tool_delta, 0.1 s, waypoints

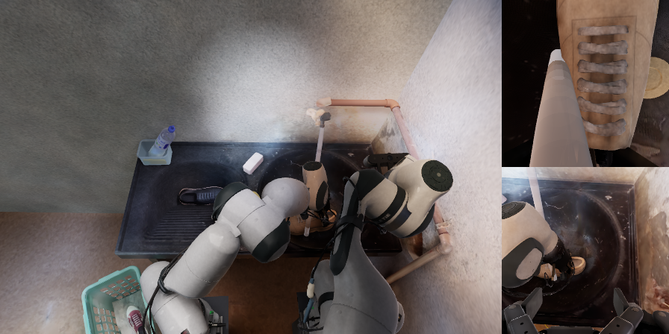R 372 843 445, -2 93 38, 100 0 4, 89. L 314 1223 498, 27 93 -27, -9 30 95, 11. Camera 1102, -1 84 55, 100 1 0

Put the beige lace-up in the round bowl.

R500500500 L497512514499496503489
